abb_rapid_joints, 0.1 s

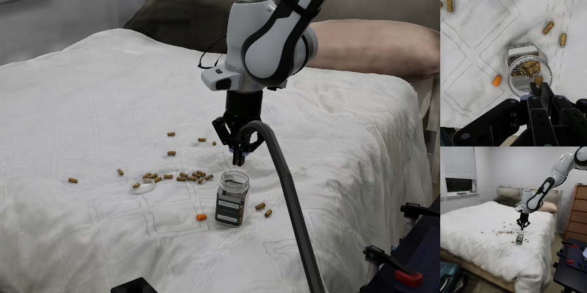R joints -10 22 7 -129 -9 156 -95, 565 -25 157, 9 -2 -100, -99 -13 -9, 9. Camera -73 971 687, 52 -76 -39, -82 -57 0
MoveAbsJ [-9.5,22.2,6.5,-128.6,-8.6,155.9,-95.1], vmax, fine, tool0;
g_MoveTo 9.5;

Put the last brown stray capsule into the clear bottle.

MoveAbsJ [-9.6,22.4,6.6,-128.2,-8.5,155.8,-95.3], vmax, fine, tool0;
g_MoveTo 0.0;
